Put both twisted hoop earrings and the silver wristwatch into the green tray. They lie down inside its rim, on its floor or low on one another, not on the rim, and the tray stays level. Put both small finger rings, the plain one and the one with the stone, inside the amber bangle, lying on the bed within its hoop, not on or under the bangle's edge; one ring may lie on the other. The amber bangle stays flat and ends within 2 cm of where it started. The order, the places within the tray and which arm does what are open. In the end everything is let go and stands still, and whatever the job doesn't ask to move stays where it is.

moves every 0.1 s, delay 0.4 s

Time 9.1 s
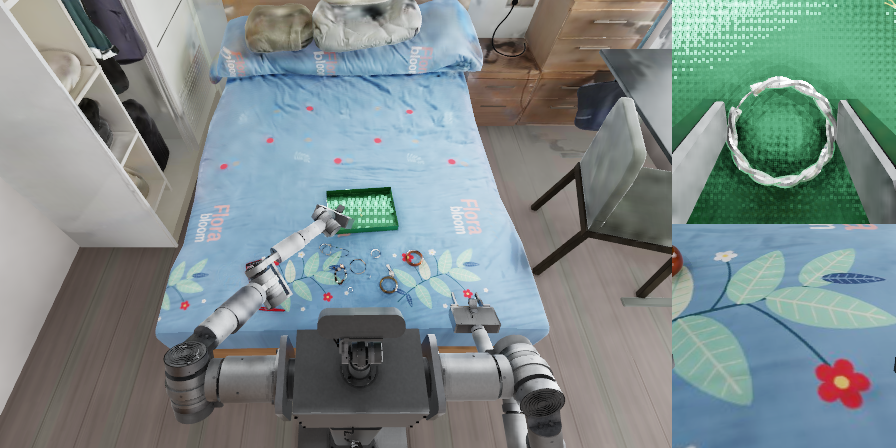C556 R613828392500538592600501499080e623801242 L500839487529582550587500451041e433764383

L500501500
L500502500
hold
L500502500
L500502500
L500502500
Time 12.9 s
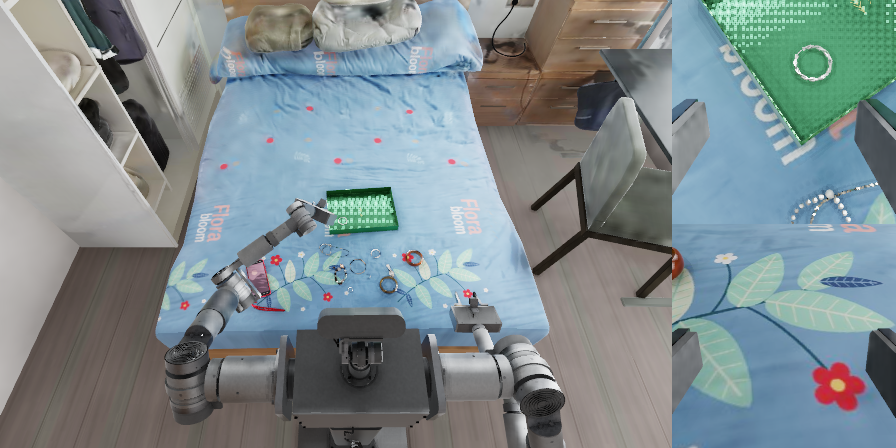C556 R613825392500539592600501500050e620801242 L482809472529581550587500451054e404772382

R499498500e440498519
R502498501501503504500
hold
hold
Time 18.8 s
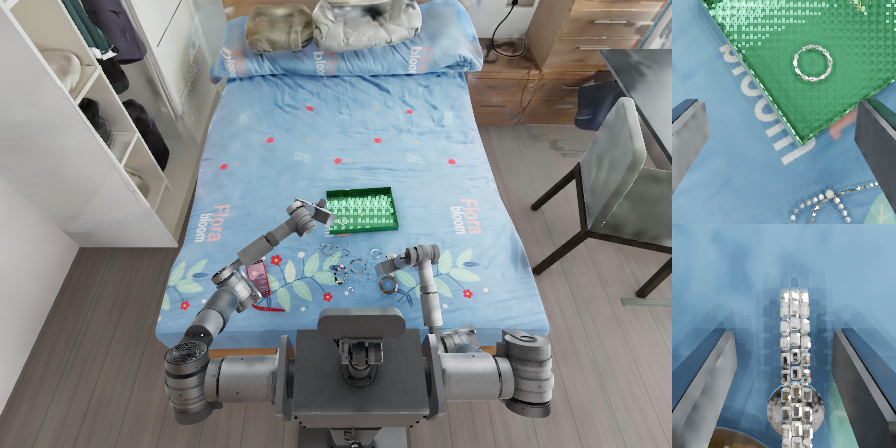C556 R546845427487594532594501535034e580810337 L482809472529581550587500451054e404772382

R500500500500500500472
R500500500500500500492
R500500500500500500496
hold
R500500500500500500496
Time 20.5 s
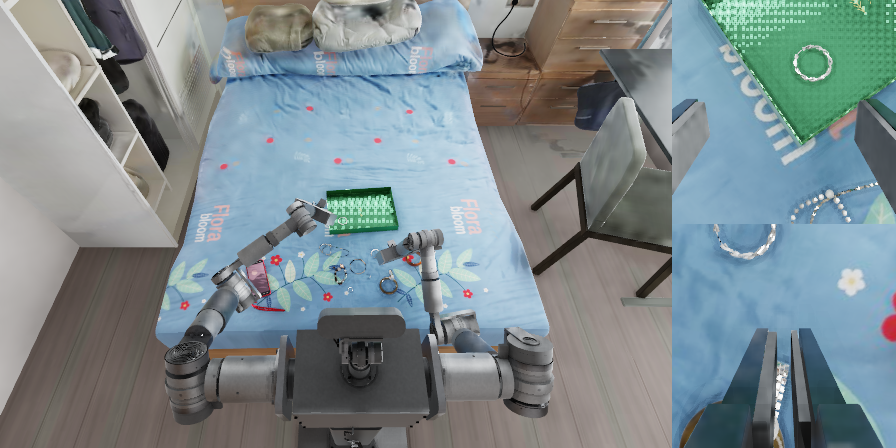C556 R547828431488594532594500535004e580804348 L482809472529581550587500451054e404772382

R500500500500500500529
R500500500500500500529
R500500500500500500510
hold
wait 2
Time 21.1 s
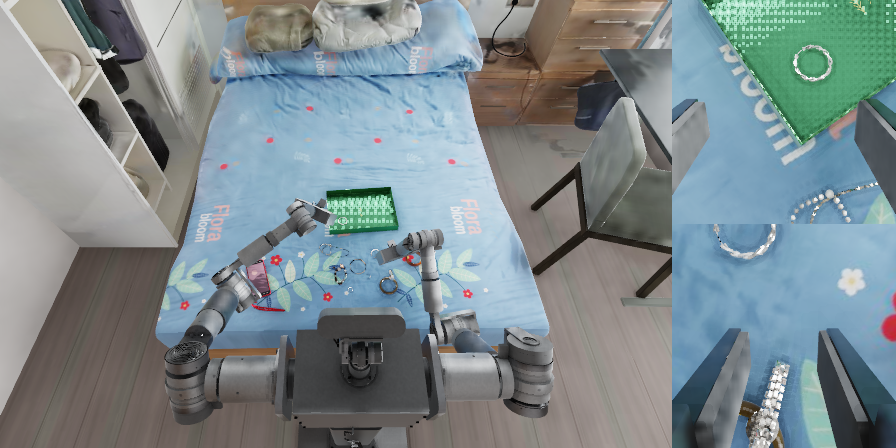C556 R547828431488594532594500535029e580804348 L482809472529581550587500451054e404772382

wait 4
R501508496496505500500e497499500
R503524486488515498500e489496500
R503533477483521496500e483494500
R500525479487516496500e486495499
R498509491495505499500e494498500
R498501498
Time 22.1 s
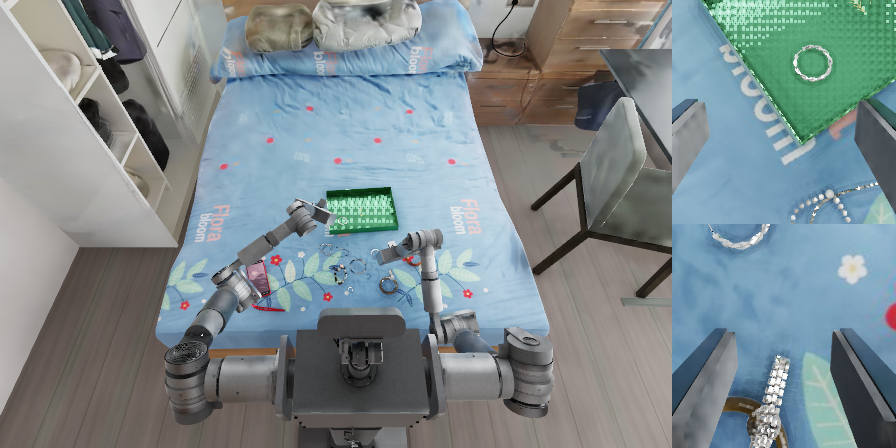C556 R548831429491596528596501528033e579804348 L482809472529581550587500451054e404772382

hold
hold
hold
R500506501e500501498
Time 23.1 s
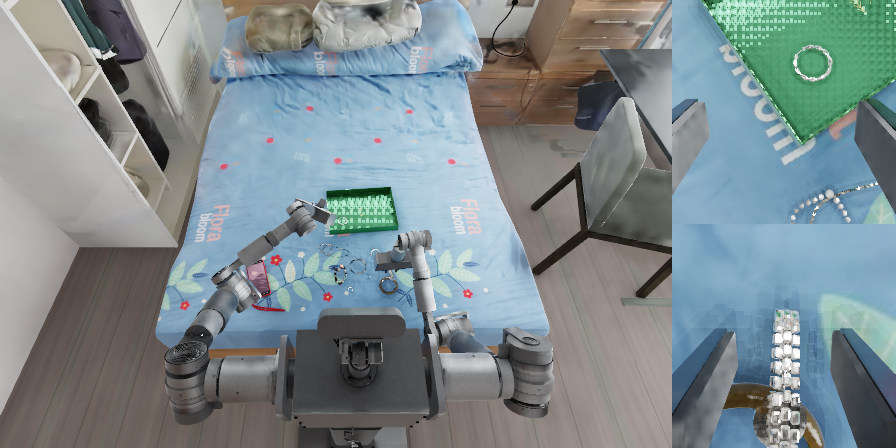C556 R548843423498599515600500510033e575804346 L482809472529581550587500451054e404772382

hold
R500500500500500500473
R500500500500500500473
R500500500500500500492
R500500500500500500495
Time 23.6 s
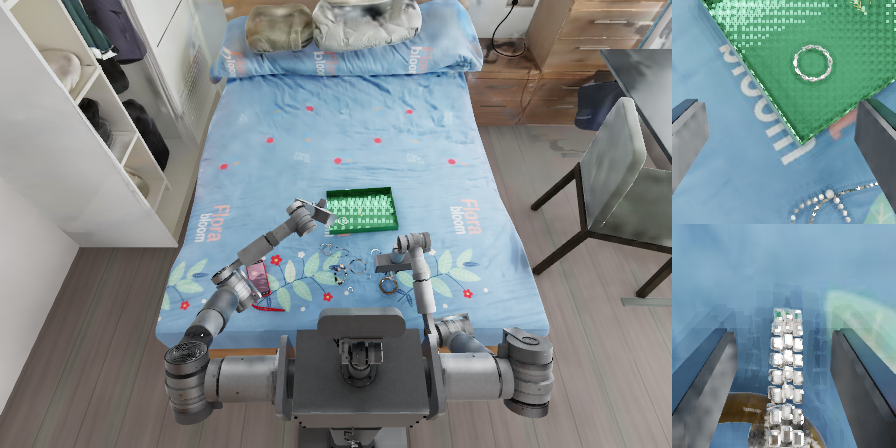C556 R548845423498599515600500510033e575804345 L482809472529581550587500451054e404772382

R500500500500500500495
R500500500500500500495
hold
hold
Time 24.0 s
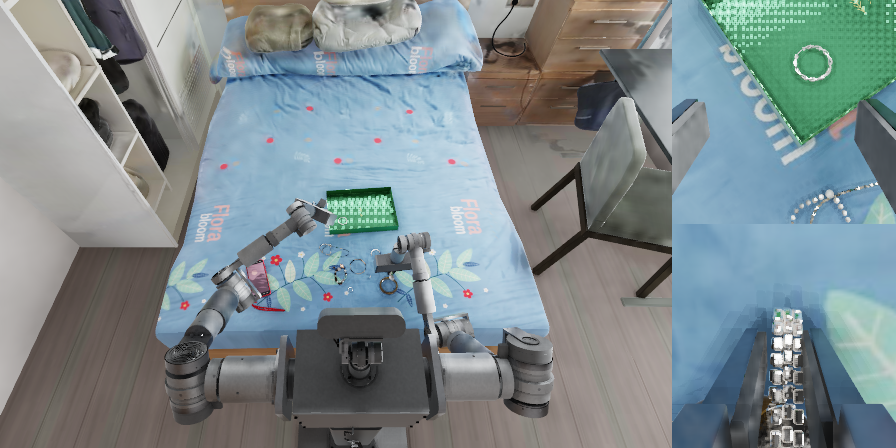C556 R548845423498599515600500510012e575804345 L482809472529581550587500451054e404772382

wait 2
R500485500
R500470500
R500459509
R499454517e507478533
R499471513e508486524
R503490507
hold
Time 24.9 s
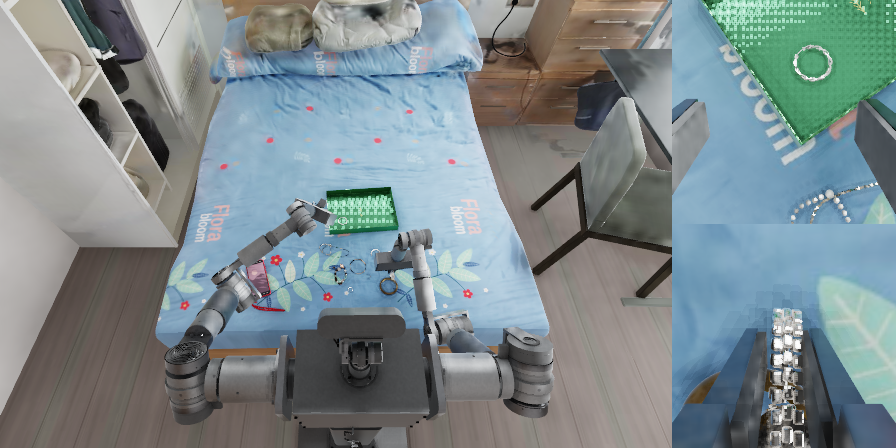C556 R548838422498599513600501510012e575802348 L482809472529581550587500451054e404772382

hold
hold
R500500506501500500490e501499502
R499499521504500500490e501495507
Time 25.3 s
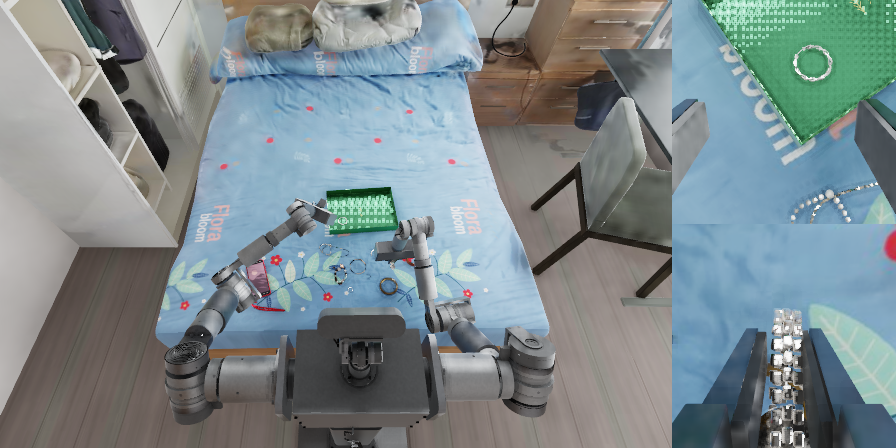C556 R547828426497599515599501510012e576797356 L482809472529581550587500451054e404772382

R497497540508500500490e502489513
R496494556511501500490e503484519
R497491567513501500490e504479523
R498487572514501500490e505476525
R499483573514501501490e505473525
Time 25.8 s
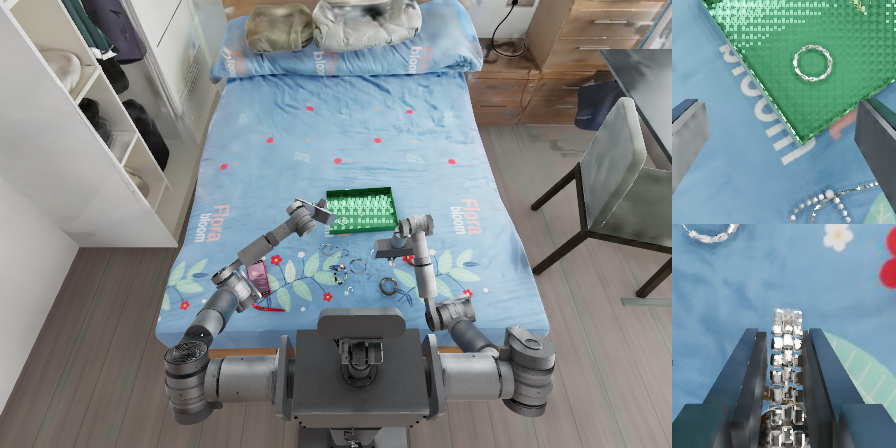C556 R547828432498598519600500510012e577795358 L482809472529581550587500451054e404772382

R500480570514501501490e505473524
R502480562513502501490e504475520
R503481551512501501490e504478516
R503484537509501501490e504483512
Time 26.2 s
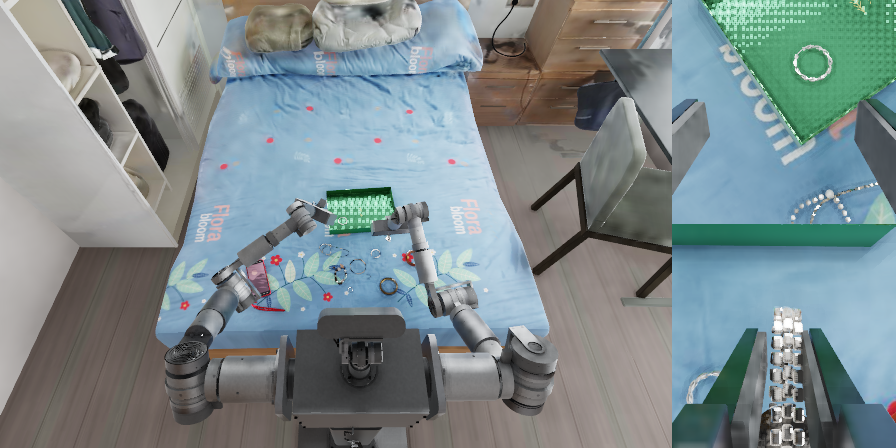C556 R545824462497592539600499508012e578787367 L482809472529581550587500451054e404772382

R503490522505501500490e502488508
R501496508e500494504
hold
hold
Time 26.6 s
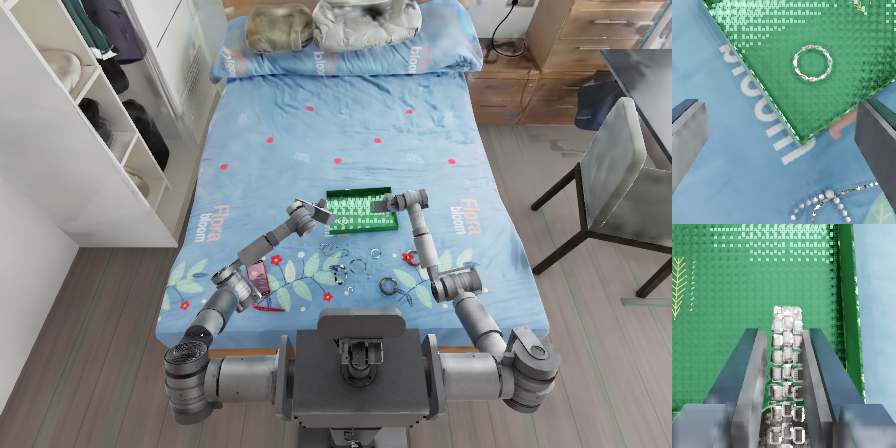C556 R545817485496584554600500507012e580778374 L482809472529581550587500451054e404772382

hold
hold
R500515501e500503498
R500549503e501511493
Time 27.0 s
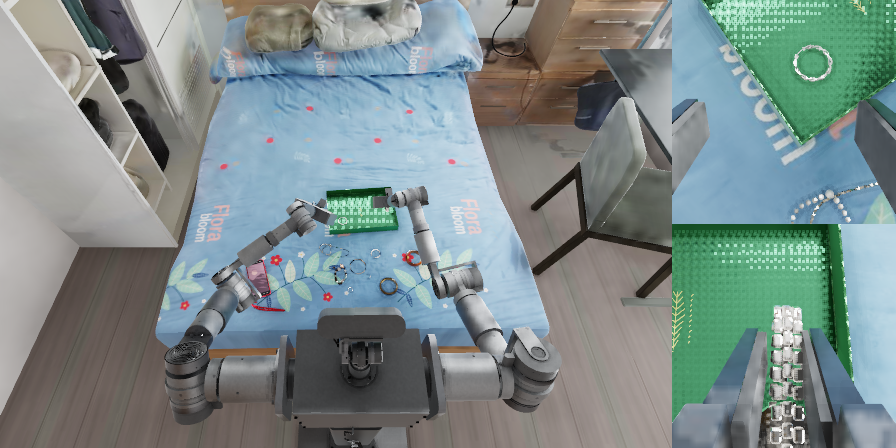C556 R546815490497581558600500506012e580776376 L482809472529581550587500451054e404772382

R500575499e501517489
R501566493e500515490
R501531494e500507495
R501507498
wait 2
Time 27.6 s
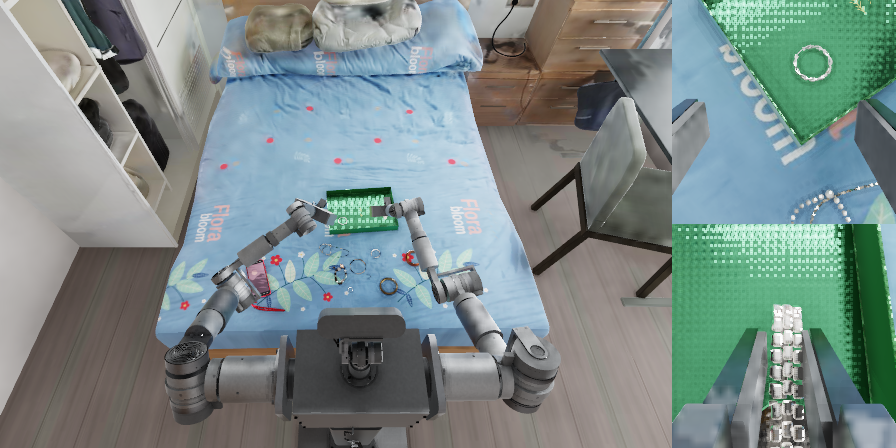C556 R546835491496581559600500506012e580780374 L482809472529581550587500451054e404772382

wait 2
R500501500
R500502500
R500502500
R500503500
R499503500
R500502500
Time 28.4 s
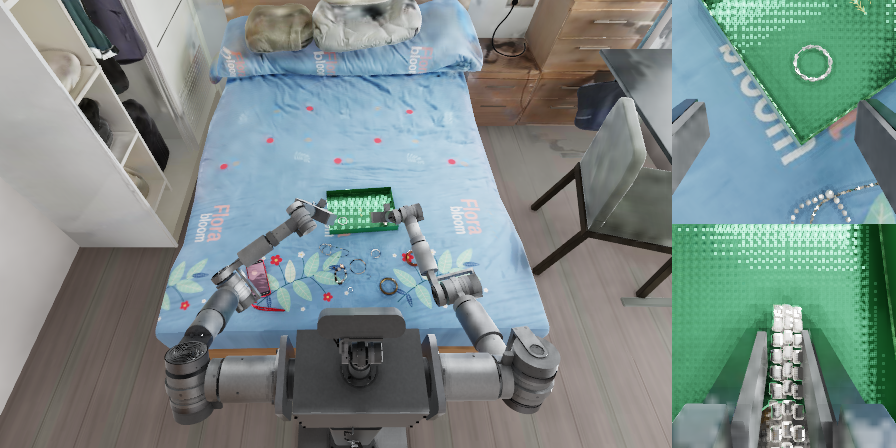C556 R546840490497581558600500506012e581781372 L482809472529581550587500451054e404772382

R500502500
R500503500
R500503499
R500503499
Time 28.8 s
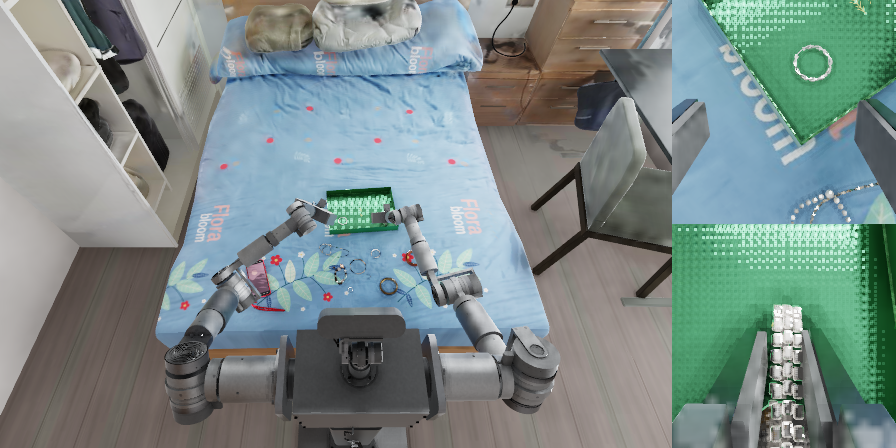C556 R546841490497581558600500506012e581781372 L482809472529581550587500451054e404772382

R500503500
R500503500
R500503500
R500503500
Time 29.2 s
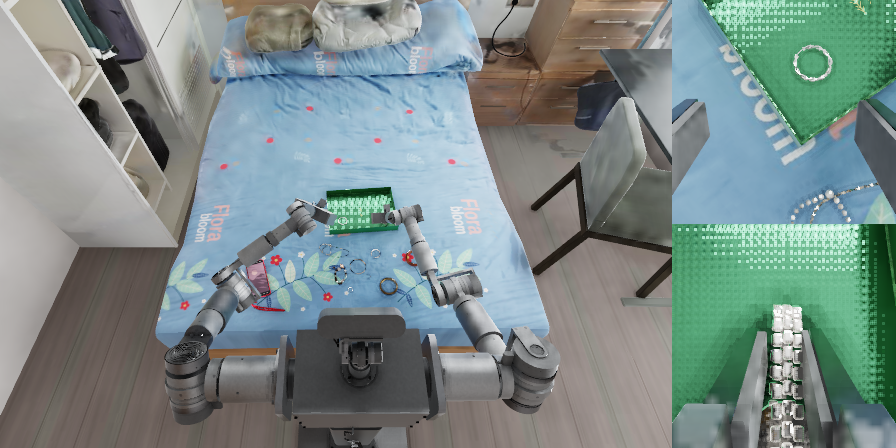C556 R546842490497581558600500506012e581781372 L482809472529581550587500451054e404772382

R500502500
R500500500
hold
hold
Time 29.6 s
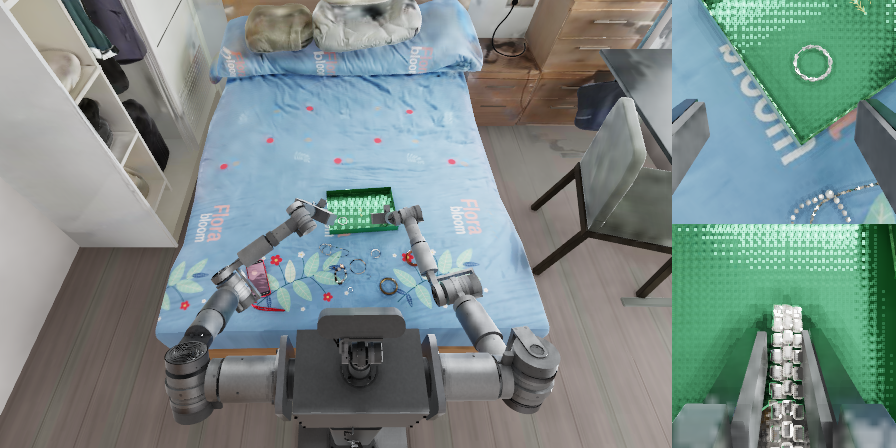C556 R546843491497581558600500506012e581781372 L482809472529581550587500451054e404772382

hold
R500501500500500500540
R500500500500500500540
R500485500500500500529
R500470500500500500505
R498459496
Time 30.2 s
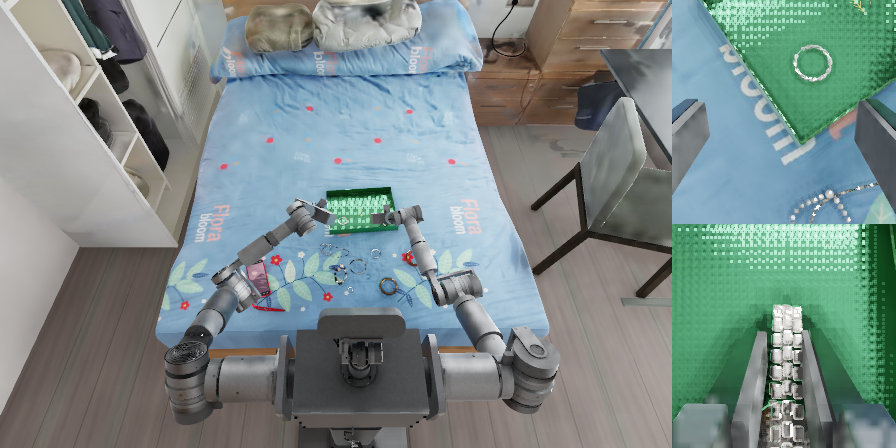C556 R546843491497581558600500506018e581781372 L482809472529581550587500451054e404772382

R497454492
R494453486
R493453482
R495473490
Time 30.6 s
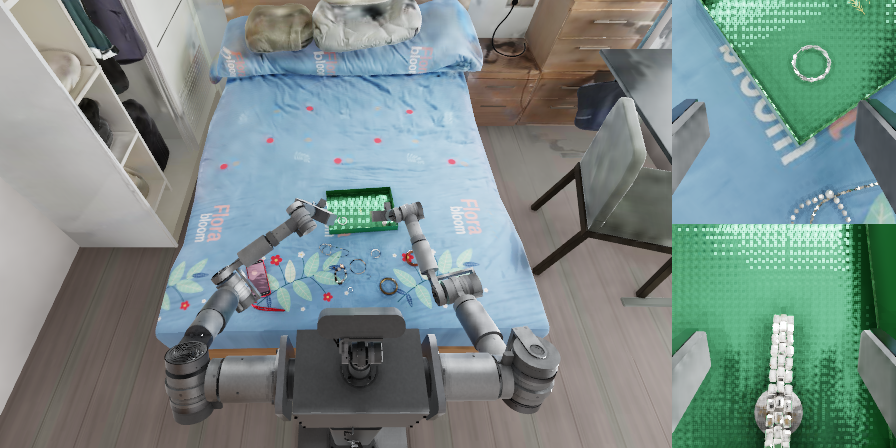C556 R546836489497582558600500506053e581781373 L482809472529581550587500451054e404772382

R498493499
R500500499
hold
hold
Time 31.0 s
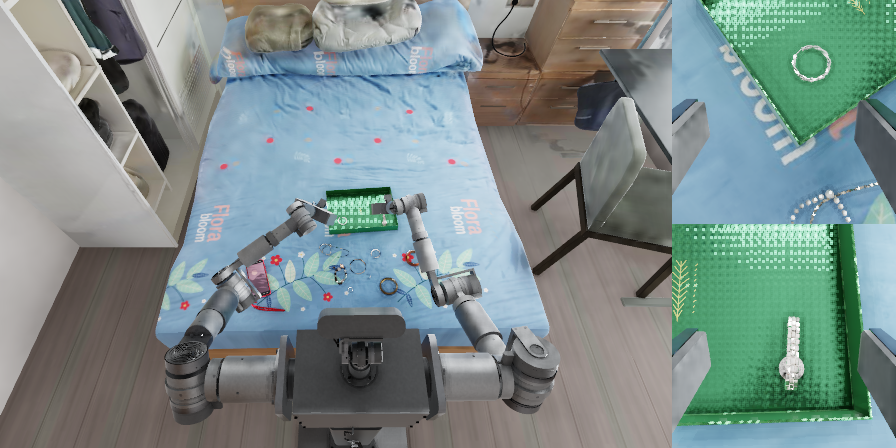C556 R544816484496581558600500506053e580781372 L482809472529581550587500451054e404772382

hold
hold
R492520480493499500500e498505495
R477560433478496499500e493517484
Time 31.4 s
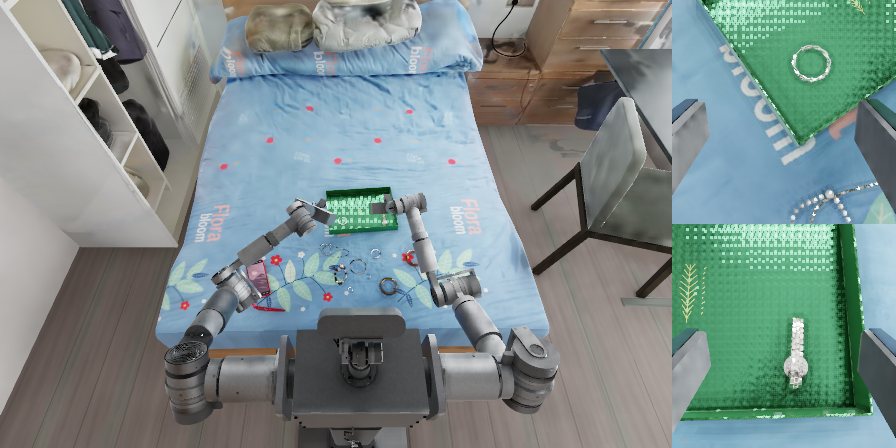C556 R543816483496581558600500506053e579782371 L482809472529581550587500451054e404772382

R469582396469494498500e490526475
R476562411475495498500e492522478
R490526461490497499500e496510490
R497504494
R500500500
hold
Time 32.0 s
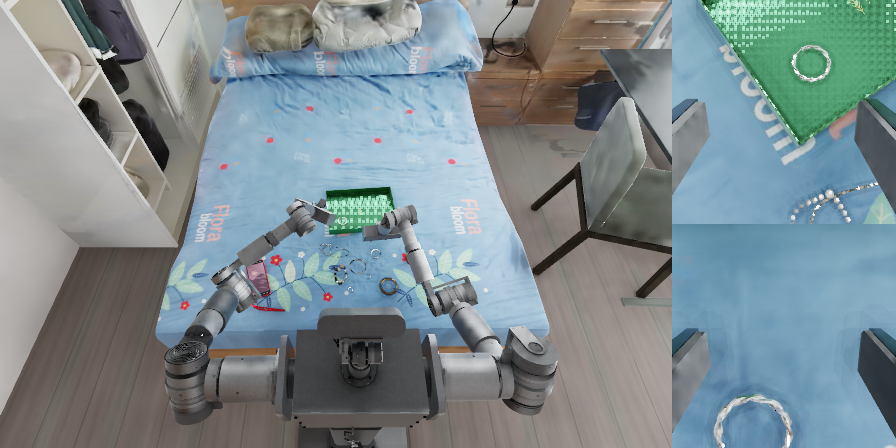C556 R536839454496596529599500512053e577788366 L482809472529581550587500451054e404772382

hold
R501500500
R501500499
R501500498
R500501498
R500501498
R501500498
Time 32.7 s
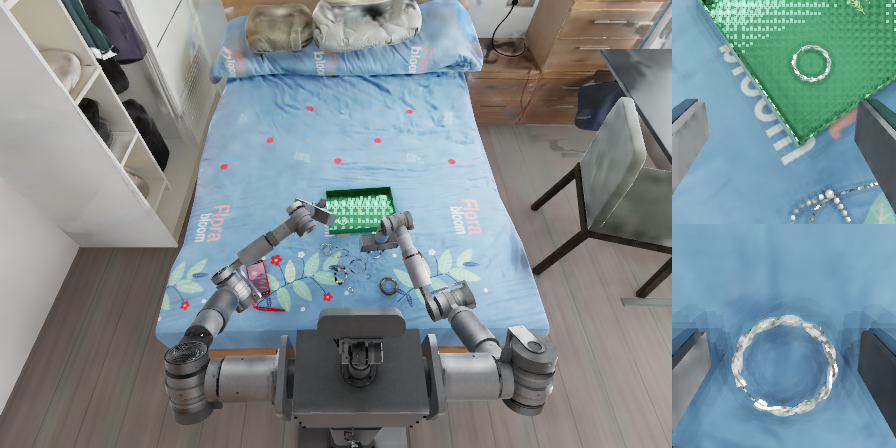C556 R534843448496597524599501513053e576790363 L482809472529581550587500451054e404772382

R501501499e506500503
R500503500e507499504
R502503501
R501502501
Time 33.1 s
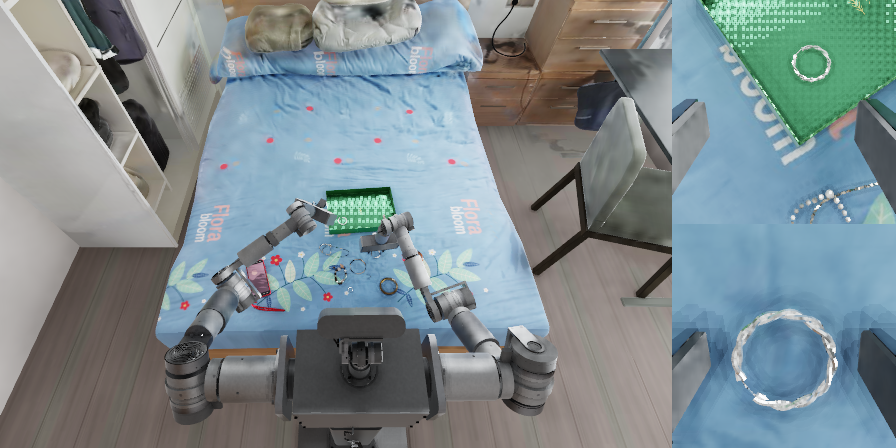C556 R534843447496597525599501513053e577791363 L482809472529581550587500451054e404772382

R500503500
R500503500
R500503500
R500503500
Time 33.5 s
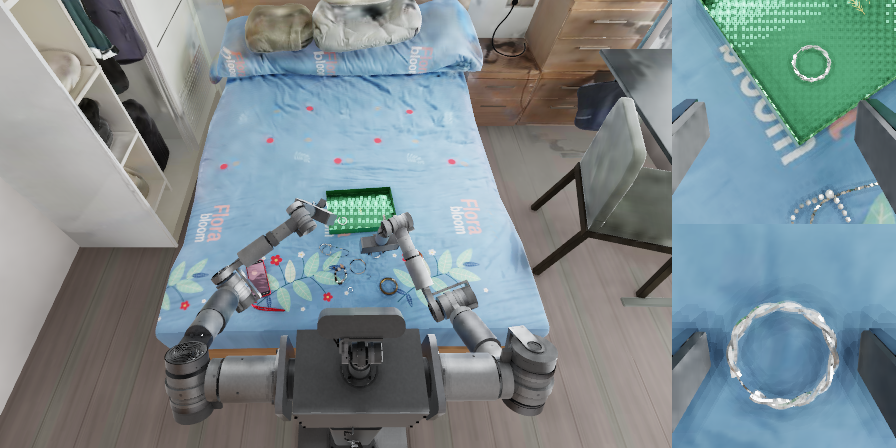C556 R534844446496597524599501513053e579792363 L482809472529581550587500451054e404772382

R501502500
R501502500
R500500500
R500500500
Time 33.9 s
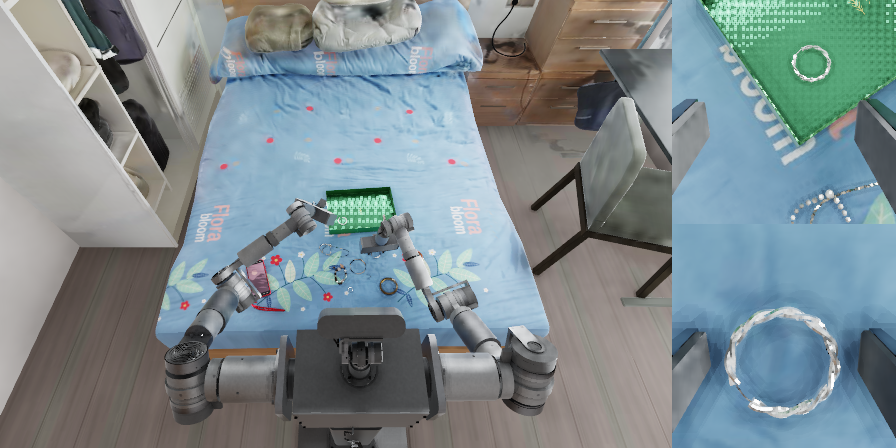C556 R534845447496597525599501513053e579792363 L482809472529581550587500451054e404772382

R500500500
R500499499
hold
hold
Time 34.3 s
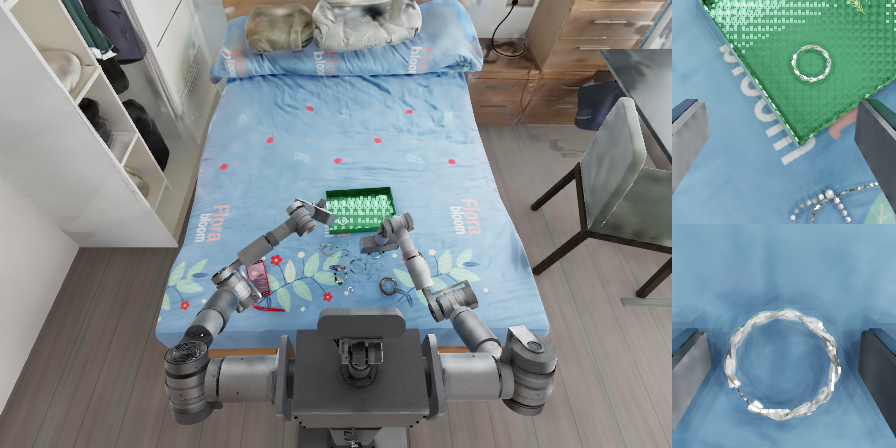C556 R534845447496597525599501513053e579792363 L482809472529581550587500451054e404772382

R500502500
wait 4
R500500500500500500478
R500500500500500500478
R500501499500500500493
R499500499500500500493
R500499499500500500493
R500485500
R500471500
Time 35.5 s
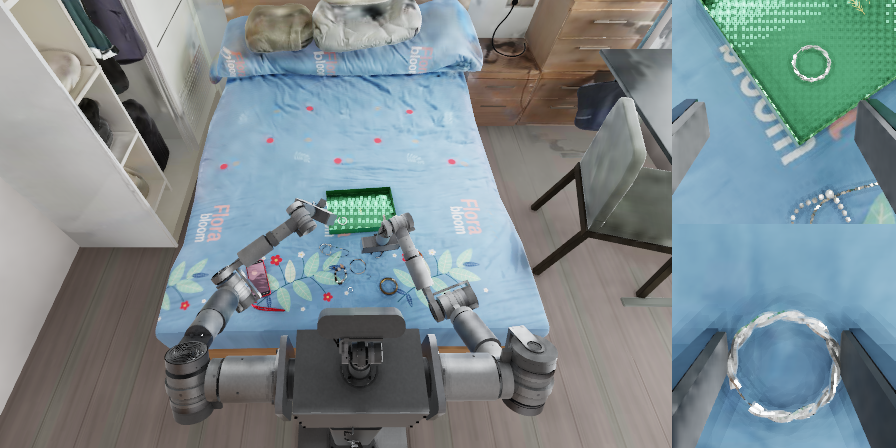C556 R535845447497597525599500513039e579792363 L482809472529581550587500451054e404772382

R499459506
R498453511
R498471509
R499491504
hold
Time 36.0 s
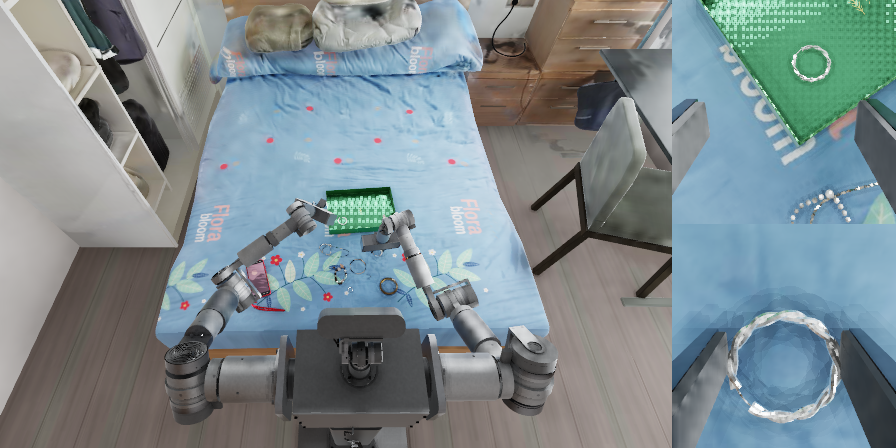C556 R535840446497597524599500513039e579791364 L482809472529581550587500451054e404772382

hold
R499498509502500501490e499498502
R496493532508500502490e498491506
R494486555513499502490e496483510
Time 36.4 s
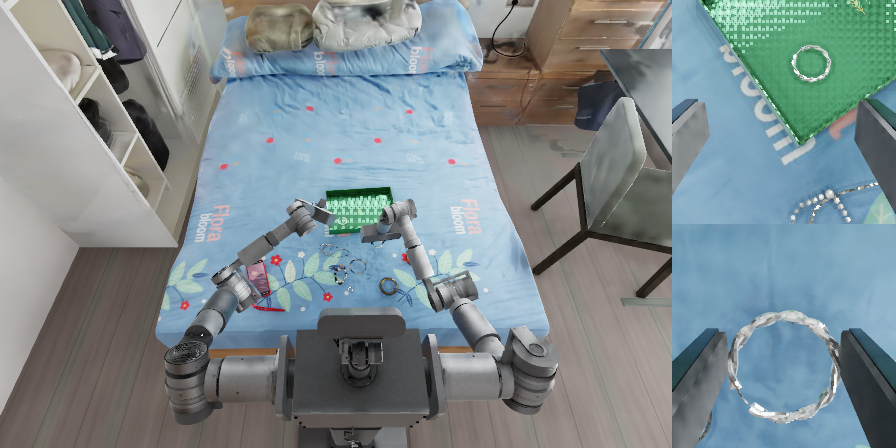C556 R535828449496597525599500513039e578784369 L482809472529581550587500451054e404772382

R494479566517499502490e494478513
R494474566518499502490e494478512
R495476553514498501490e494479511
R496483532509498501490e496486507
R498493512503499500490e498495503
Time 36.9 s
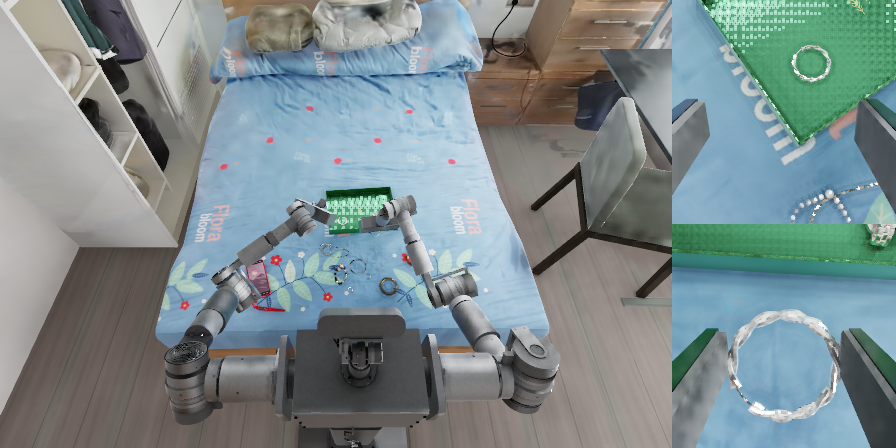C556 R532824466493592539599502514039e577780372 L482809472529581550587500451054e404772382

hold
hold
hold
hold
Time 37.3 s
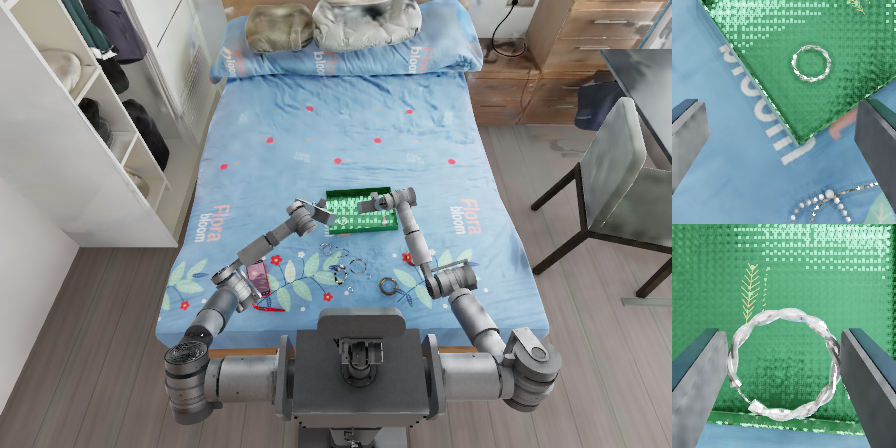C556 R531816485490583555599501517039e575774375 L482809472529581550587500451054e404772382

R499515501e500505497
R499550503e500512493
R501576499e500517490
R502565494e500514491
R502530494e500506496
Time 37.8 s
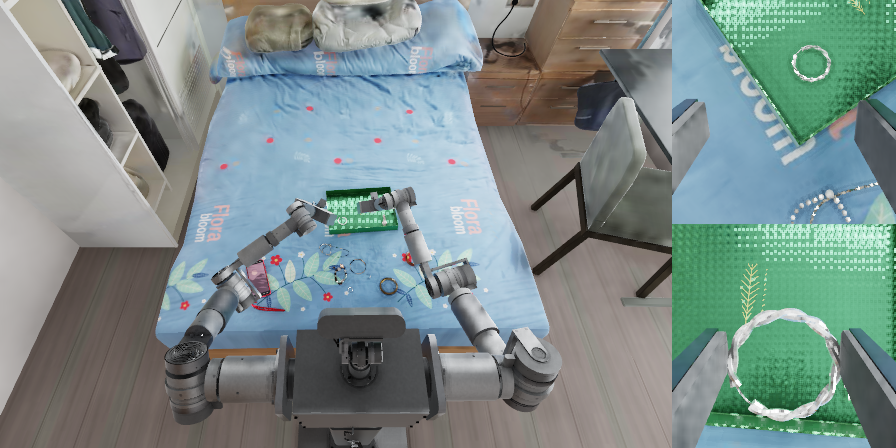C556 R530817486490583555599500517039e574774375 L482809472529581550587500451054e404772382

R500507498
R500501500
hold
hold
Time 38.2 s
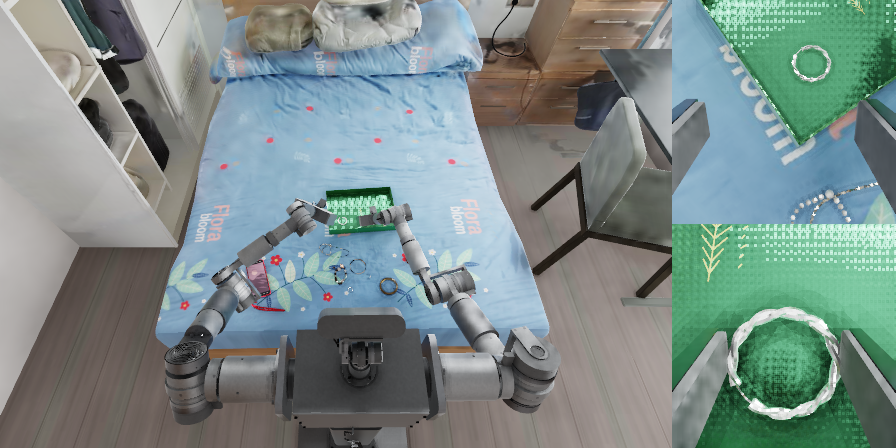C556 R531841485490583554599500517039e574778372 L482809472529581550587500451054e404772382

hold
R500500500500500500514
R500500500500500500511
R500485500
R500470500
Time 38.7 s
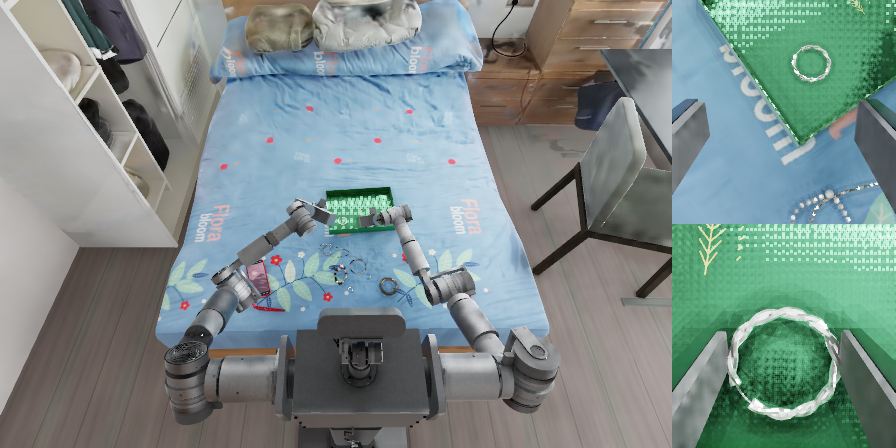C556 R531841485490583554599500517039e574778372 L482809472529581550587500451054e404772382

R497458495
R495454488
R492453479
R490453472
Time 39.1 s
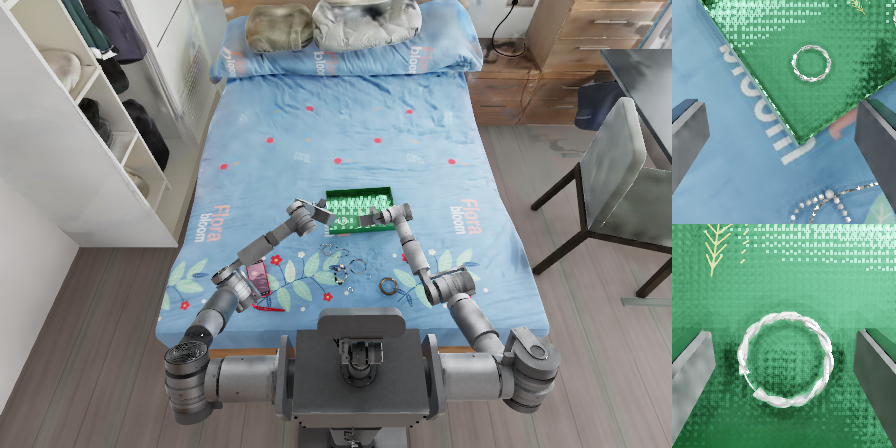C556 R530837485490584554599500517050e574778372 L482809472529581550587500451054e404772382

R489454471
R489454471
R493473484
R496492497
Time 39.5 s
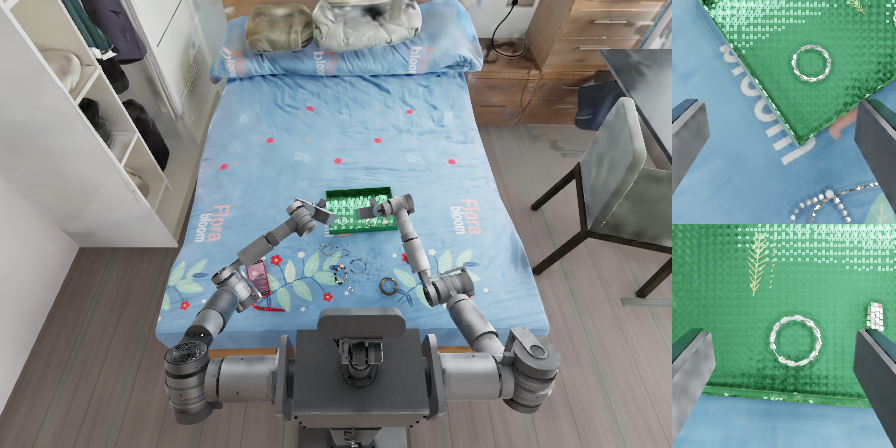C556 R529817478491584554599500517050e573779371 L482809472529581550587500451054e404772382

hold
hold
L494501495499500501500e496500500
L480502482495500504500e488498500
